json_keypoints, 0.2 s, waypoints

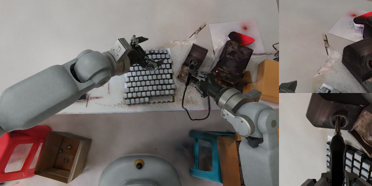R 531 -194 126, 65 42 -63, -69 -3 -73, 19. L 617 -73 151, 46 -67 -59, -82 -57 0, 100. Camera 302 2 852, 21 -1 -98, -3 -100 1
{"right": {"points": [452.9, -244.0, 201.5, 544.7, -193.2, 140.0, 517.9, -194.2, 111.5]}, "left": {"points": [561.9, 6.5, 221.4, 567.5, -107.4, 150.6, 666.6, -39.2, 151.0]}}

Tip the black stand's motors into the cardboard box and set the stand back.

{"right": {"points": [464.8, -251.3, 188.1, 550.0, -201.4, 119.1, 536.2, -201.8, 104.7]}, "left": {"points": [561.7, 6.8, 221.1, 567.2, -107.5, 150.6, 666.8, -38.9, 150.8]}}
